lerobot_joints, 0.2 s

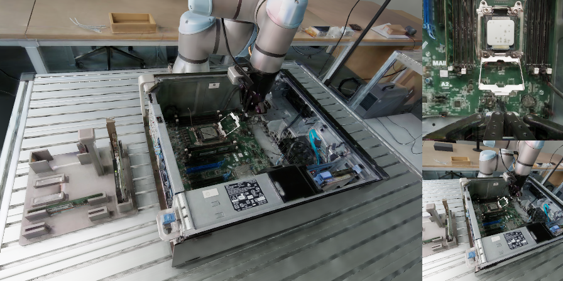R joints 76 -104 140 -127 -89 -103, 336 59 82, 0 0 -100, -100 2 0, 0. Camera 724 -274 501, -57 35 -74, 35 92 17
{"j1.pos": 76.4, "j2.pos": -104.4, "j3.pos": 139.9, "j4.pos": -126.8, "j5.pos": -89.1, "j6.pos": -102.8, "grip.pos": 0}

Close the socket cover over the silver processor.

{"j1.pos": 76.4, "j2.pos": -104.5, "j3.pos": 140.0, "j4.pos": -126.8, "j5.pos": -89.1, "j6.pos": -102.8, "grip.pos": 0}
